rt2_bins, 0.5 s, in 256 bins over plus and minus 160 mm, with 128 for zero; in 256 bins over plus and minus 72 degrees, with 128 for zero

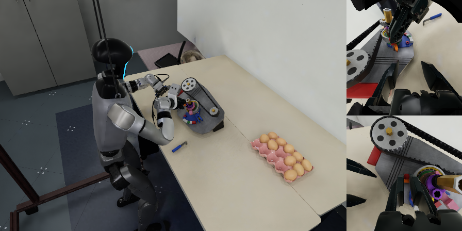R 339 53 99, 83 37 -41, 47 -87 18, 10. L 292 118 65, 35 -85 -39, -87 -13 -48, 49. Camera -68 -805 863, 28 68 -67, 93 -38 0

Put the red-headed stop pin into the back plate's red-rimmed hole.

0 113 117 119 128 128 128 255 128 128 128 128 128 128 98
